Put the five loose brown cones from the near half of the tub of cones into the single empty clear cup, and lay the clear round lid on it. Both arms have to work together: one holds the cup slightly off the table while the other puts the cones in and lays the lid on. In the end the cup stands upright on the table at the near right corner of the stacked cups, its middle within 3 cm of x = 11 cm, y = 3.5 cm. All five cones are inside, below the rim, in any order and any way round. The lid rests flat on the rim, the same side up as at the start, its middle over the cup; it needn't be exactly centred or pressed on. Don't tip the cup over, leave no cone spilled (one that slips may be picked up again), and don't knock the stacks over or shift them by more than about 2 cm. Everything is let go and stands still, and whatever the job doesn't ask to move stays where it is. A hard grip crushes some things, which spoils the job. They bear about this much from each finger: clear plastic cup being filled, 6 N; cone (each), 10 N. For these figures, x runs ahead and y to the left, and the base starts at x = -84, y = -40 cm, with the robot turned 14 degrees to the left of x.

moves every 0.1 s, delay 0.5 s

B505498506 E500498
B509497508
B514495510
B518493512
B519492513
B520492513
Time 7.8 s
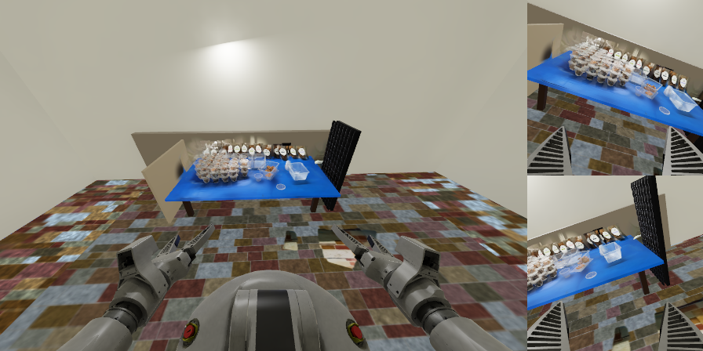C533 R572608330499536593595529489119e538567174 L440607328504535594594467509119e453563166 E500533

B520491513
B520491513
B520491513
B520491513
B521491512
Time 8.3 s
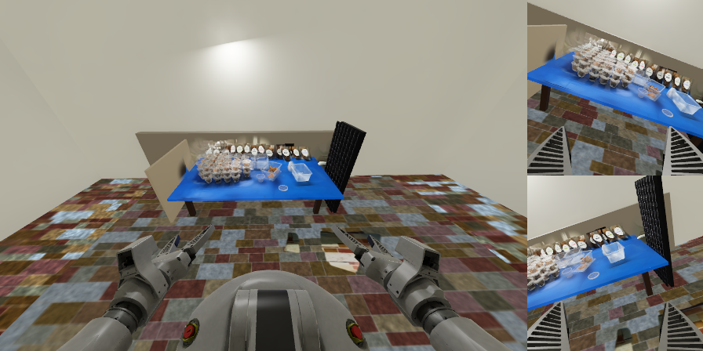C532 R573608333500536593595529489119e538566176 L442606331504535594594467508119e454562169 E500533

B521491512
B521491513
B520491513
B520492513
B520492513
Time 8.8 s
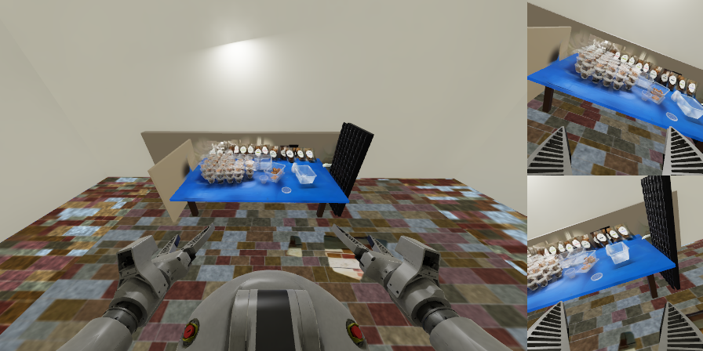C532 R572609331500536593595529489119e537568174 L441608329504535594594467508119e452564167 E500533

B520492513
B520491513
B520491513
B520491512
B520491513
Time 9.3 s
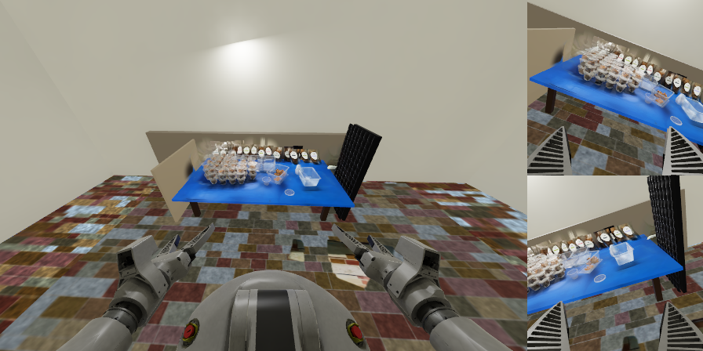C534 R574611331499536593595529489119e540570174 L442610328503535594594467509119e456566166 E500533

B520491513
B520491513
B520491513
B520491513
B520491513
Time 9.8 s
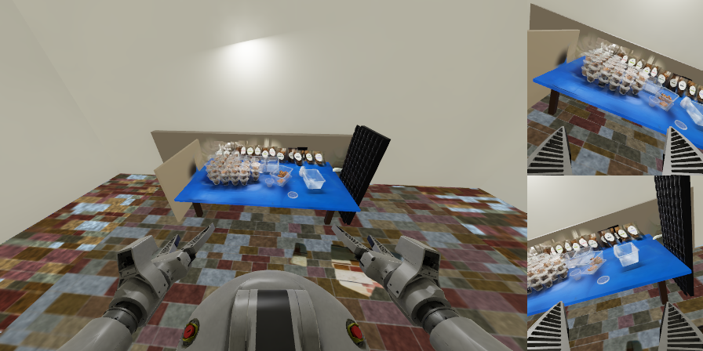C533 R574608331500536593595529489119e539567174 L442607328504535594594467509119e455562166 E500533

B520491513
B520491513
B520491513
B520491513
B520491512
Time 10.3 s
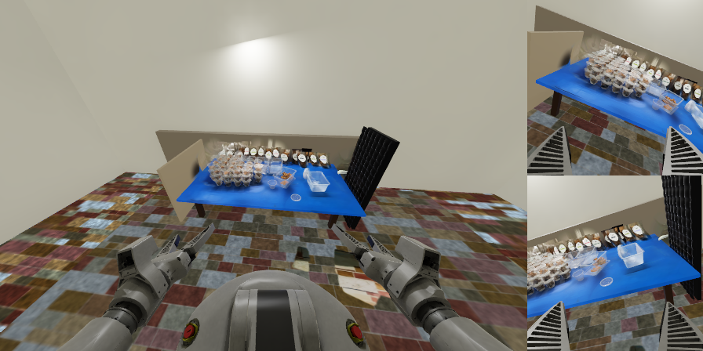C533 R573608329500536593595529489119e538567172 L442607327504535594594467508119e454563165 E500533

B520491512
B520492512
B520492513
B520492513
B520491513
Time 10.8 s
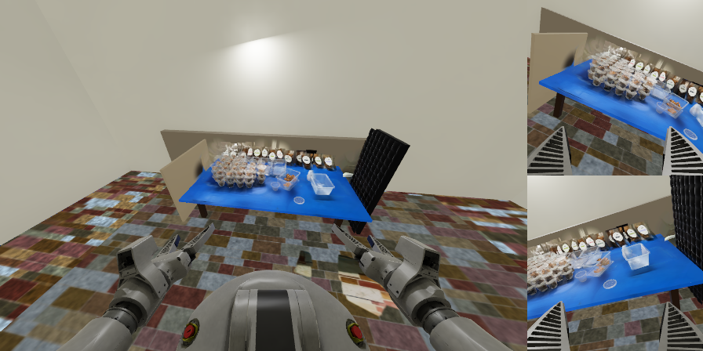C533 R572608331499536593595529489119e538567174 L440607329503535594594467509119e453562167 E500533

B520491513
B520491513
B520491513
B520491513
B520491513
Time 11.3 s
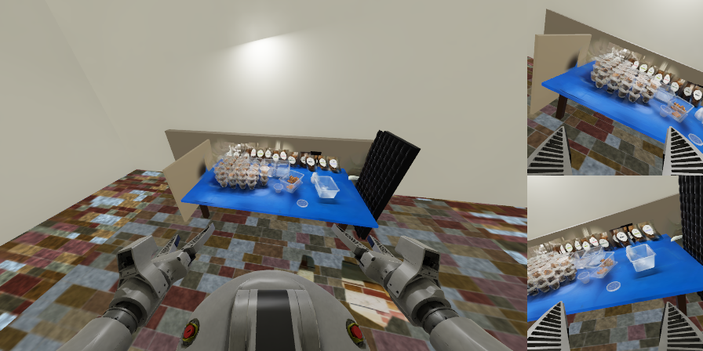C533 R575610331501536593595529488119e539569174 L443609330505535594594467508119e454565168 E500533

B520491513
B520491513
B520491513
B520491513
B520491512
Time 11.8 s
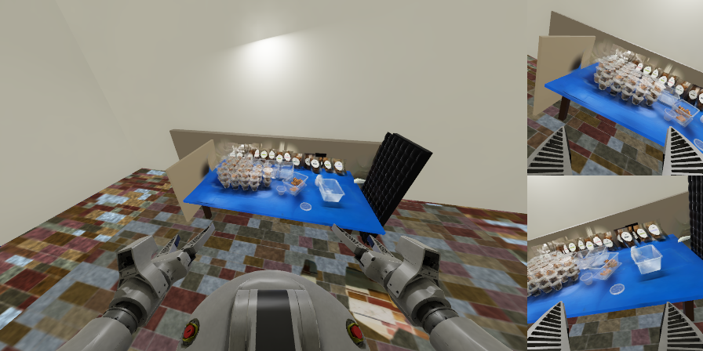C533 R575613335499536593595529490119e542572177 L443612331503535594594467509119e457567169 E500533

B520491512
B520491513
B520491513
B520491513
B520491513
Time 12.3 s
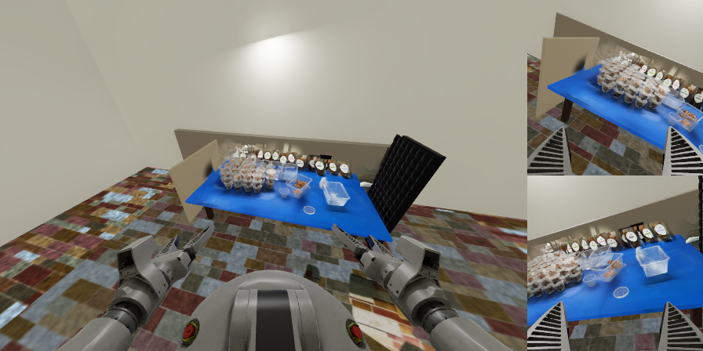C532 R573608333500536593595529489119e539566176 L442606330504535594594467509119e455562168 E500533

B520491513
B520491513
B520491513
B520491513
B520491513
